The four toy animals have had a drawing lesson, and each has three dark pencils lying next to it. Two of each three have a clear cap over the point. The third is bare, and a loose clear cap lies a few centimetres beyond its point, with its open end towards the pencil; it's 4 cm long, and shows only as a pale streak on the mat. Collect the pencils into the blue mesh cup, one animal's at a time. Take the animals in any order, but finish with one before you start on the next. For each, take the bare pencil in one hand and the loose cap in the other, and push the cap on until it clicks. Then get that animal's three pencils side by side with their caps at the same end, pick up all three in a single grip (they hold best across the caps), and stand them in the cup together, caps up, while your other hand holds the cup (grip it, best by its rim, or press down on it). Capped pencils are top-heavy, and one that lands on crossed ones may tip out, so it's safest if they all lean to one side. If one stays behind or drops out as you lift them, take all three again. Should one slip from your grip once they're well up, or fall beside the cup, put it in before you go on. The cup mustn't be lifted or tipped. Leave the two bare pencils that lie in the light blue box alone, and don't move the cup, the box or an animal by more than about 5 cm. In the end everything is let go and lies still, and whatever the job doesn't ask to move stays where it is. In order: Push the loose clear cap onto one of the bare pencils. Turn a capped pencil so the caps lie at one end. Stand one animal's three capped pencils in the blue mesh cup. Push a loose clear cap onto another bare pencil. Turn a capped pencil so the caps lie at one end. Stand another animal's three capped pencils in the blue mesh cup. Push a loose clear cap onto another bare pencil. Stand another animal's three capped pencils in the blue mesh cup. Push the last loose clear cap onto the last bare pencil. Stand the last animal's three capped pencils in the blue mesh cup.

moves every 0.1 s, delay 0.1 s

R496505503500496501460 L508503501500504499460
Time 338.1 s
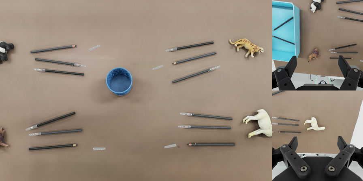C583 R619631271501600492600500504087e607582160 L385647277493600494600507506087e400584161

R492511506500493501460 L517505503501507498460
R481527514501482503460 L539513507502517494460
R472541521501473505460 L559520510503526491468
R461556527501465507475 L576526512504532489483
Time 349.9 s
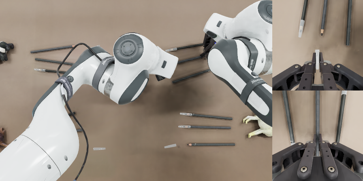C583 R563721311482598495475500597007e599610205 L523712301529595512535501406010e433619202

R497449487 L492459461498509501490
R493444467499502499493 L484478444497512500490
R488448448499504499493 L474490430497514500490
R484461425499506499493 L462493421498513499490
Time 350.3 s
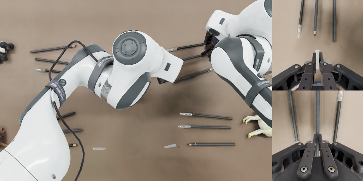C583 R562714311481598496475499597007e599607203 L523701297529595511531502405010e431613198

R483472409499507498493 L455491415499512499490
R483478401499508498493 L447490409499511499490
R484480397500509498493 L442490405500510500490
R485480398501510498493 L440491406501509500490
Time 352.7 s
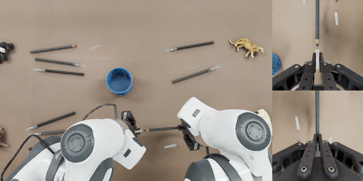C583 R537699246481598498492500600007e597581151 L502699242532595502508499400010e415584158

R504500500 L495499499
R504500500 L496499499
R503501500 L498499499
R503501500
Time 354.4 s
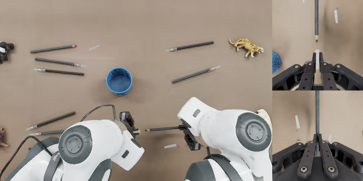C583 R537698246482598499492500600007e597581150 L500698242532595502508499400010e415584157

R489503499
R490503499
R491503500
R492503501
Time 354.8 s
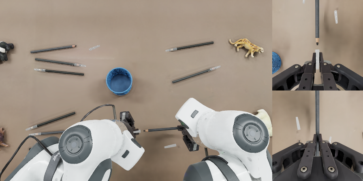C583 R536698245482598499492500600007e597581150 L501698242532595502508499400010e415584157

R492503501
R492503500
R493503501
R494503501
R496503501
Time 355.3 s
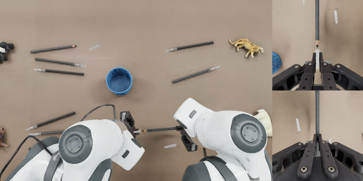C583 R535698245482598499492500600007e596581151 L501698242532595502508499400010e415584157

R498503501
R500503501
R501502501
R502501501
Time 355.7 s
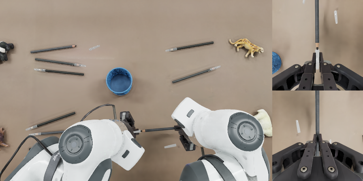C583 R534698245482598498492501600007e596581152 L501698242532595502508499400010e415584157

R502501501
R502501501
R502501501
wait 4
R500500500
R499500500
R495500499
R492499499
R493499499
R491499499
R489499499
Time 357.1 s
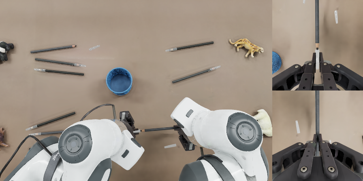C583 R533698245482598498492500600007e596581152 L500698242532595502508499400010e415584157

R488499499
R486499499
R486499499
R487499499
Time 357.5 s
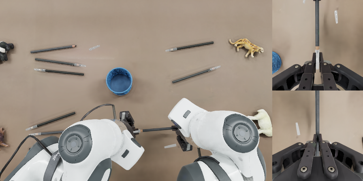C583 R532698245482598499492500600007e596582153 L500698242532595502508499400010e415584157

R486499499
R485499499
R486498499
R486498499
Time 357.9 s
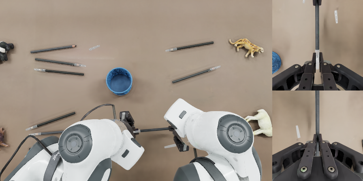C583 R530699245482598499492500600007e595582153 L500698242532595502508499400010e415584157

R486498499
R487498499
R485498499
R483498499
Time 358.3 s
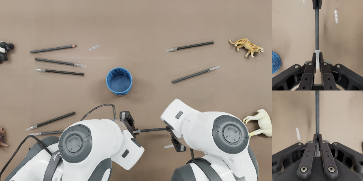C583 R528699245482598499492500600007e595582154 L500698242532595502508499400010e415584157

R482498499
R479498499
R477498498
R476498498
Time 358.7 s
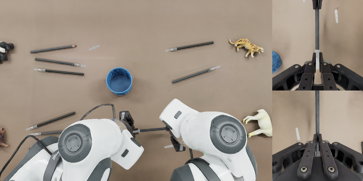C583 R527699245483599499492500600007e595582155 L500699242532595501508499400010e415584157

R477497497 L502499499
R477496497 L503498499
R478496497 L504498499
R478496497 L504497499
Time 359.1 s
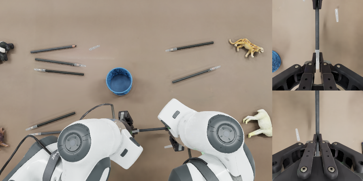C583 R527699245484599499492500600007e594582155 L500699242532595501508499400010e414584157

R479496497 L504497499
R479495497 L504497499
R479495497 L504497499
R479495497 L505497499
R479495497 L504497499501500500530
R479495497 L504497499501500500530
R479495497 L504497499501500500530
R481496497 L503498500501500500520
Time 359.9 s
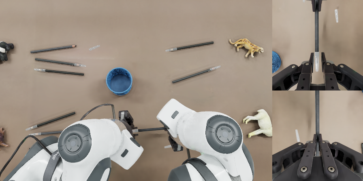C583 R525699245483599499492500600007e594582156 L500699242532595502508499400025e415584157

R490497499 L499499501500499500508
R498498500 L496500502
R502499500 L496500502
R503499499 L496500502
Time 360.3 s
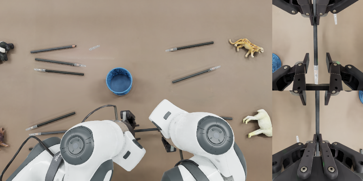C583 R520698245482598499492500600007e593582157 L502698241532595502507500400040e415584157

R503499499 L496500502
R503499499 L497500501
R503499499 L498501500
R502499498
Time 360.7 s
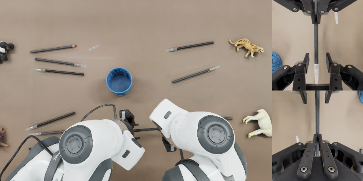C583 R521698245482598499492500600007e593582157 L501698242532595502508500400040e415584157

R502499498 L490500499
R501499498 L481499498
R509500500 L468491497
R516502501 L457482493
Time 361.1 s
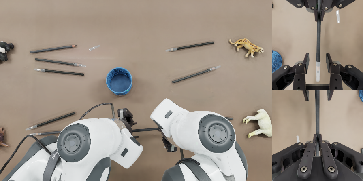C583 R521699245482598498493501600007e594582157 L499698243532595502509499400040e414584157

R521503501 L446477490
R523503500 L439474486
R520502498 L438485483
R517500497 L439496482501502501500
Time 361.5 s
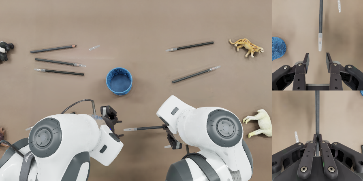C583 R525700246481598497493502600007e594582158 L486694244532595501510498401040e411583150

R515498497501502500493 L456508483
R514498498501505499493 L472514486
R516499503500520497493 L487511488
R517500508498535494493 L494506492501503499500
